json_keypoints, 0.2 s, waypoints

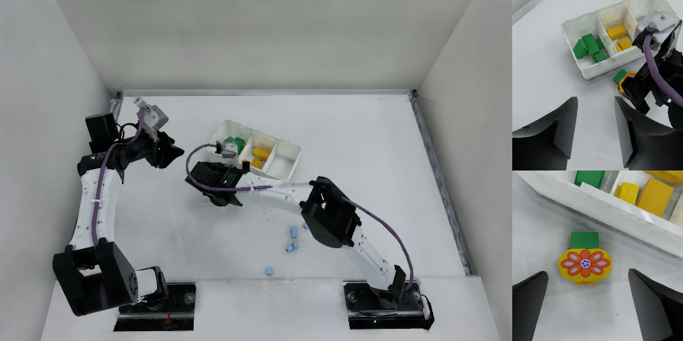R 330 122 63, 76 -2 -65, -1 -100 2, 86. L 345 252 243, 61 -71 -36, -75 -66 2, 41. Camera -173 42 969, 52 -1 -86, -1 -100 0
{"right": {"points": [238.7, 124.6, 141.4, 330.5, 174.7, 62.3, 329.1, 68.9, 64.4]}, "left": {"points": [272.5, 336.9, 285.2, 322.5, 231.8, 243.1, 368.4, 271.7, 241.9]}}

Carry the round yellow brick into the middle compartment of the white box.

{"right": {"points": [244.5, 127.9, 125.6, 336.7, 177.6, 46.6, 334.6, 71.8, 48.5]}, "left": {"points": [272.7, 336.9, 285.5, 323.1, 232.1, 243.3, 368.3, 271.4, 242.2]}}
